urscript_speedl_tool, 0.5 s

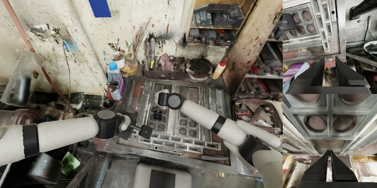R 39 693 377, 11 86 50, -98 1 20, 8. L -118 605 171, 0 100 0, -36 0 -93, 28. Camera 735, -9 86 50, 99 10 0

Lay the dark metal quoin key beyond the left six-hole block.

speedl(in_tool([0.017, 0.000, 0.017, 0.00, 0.00, 0.00]), a=5) # right
rq_move(255) # right
speedl(in_tool([0.000, 0.000, 0.000, 0.00, 0.00, 0.00]), a=5) # left
rq_move(178) # left
